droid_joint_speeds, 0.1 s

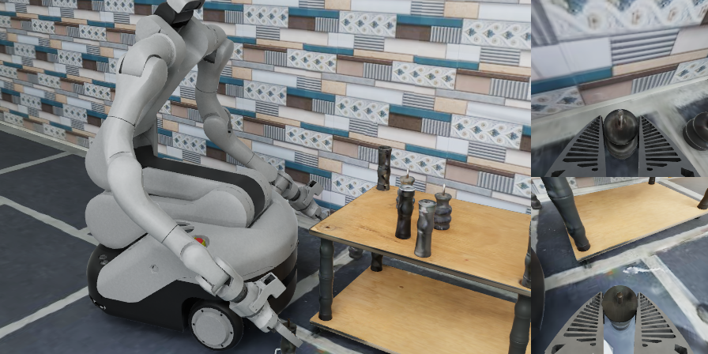R joints -56 -38 -22 -68 10 -2 35, 424 -234 115, 44 49 -75, 74 -67 0, 56. L joints 68 12 -16 -62 -39 -1 20, 301 617 81, 43 59 -68, 81 -59 0, 58. Base. Camera 871 -1616 1118, -33 88 -34, 93 36 0

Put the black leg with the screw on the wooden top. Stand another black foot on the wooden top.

[-0.08, -0.05, 0.08, -0.21, 0.05, -0.14, -0.01, 0.88, 0.17, 0.00, 0.00, -0.45, -0.06, 0.21, 0.15, 0.85, 0.000, 0.000, 0.00]
